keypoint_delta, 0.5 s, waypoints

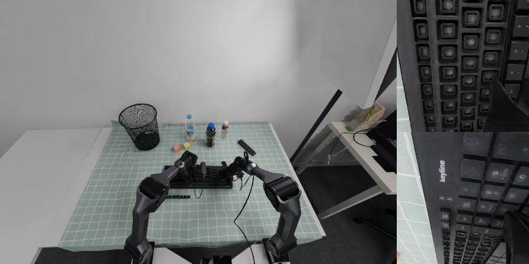R 122 879 431, -42 90 11, 9 17 -98, 0. L -49 881 421, -2 100 -2, 0 -2 -100, 25. Camera 918, 0 74 67, 100 0 0

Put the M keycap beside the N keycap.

R508520492510507488510504487 L498501500500501504500501495
